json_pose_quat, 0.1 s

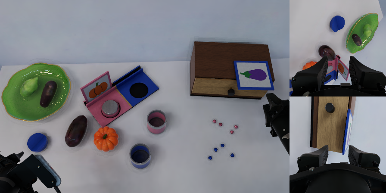R 384 -373 128, 95 11 -28, 27 9 96, 42. L 192 320 194, 64 11 -76, 60 55 58, 38. Camera 3 2 855, 49 1 -87, -1 -100 -2
{"right": {"position": [0.384, -0.373, 0.128], "rotation": [0.412, 0.516, 0.612, 0.436], "gripper": 0.042}, "left": {"position": [0.192, 0.320, 0.194], "rotation": [0.276, 0.427, 0.836, 0.206], "gripper": 0.038}}

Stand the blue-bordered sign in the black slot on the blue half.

{"right": {"position": [0.387, -0.371, 0.132], "rotation": [0.408, 0.519, 0.585, 0.472], "gripper": 0.044}, "left": {"rotation": [0.276, 0.426, 0.836, 0.206]}}
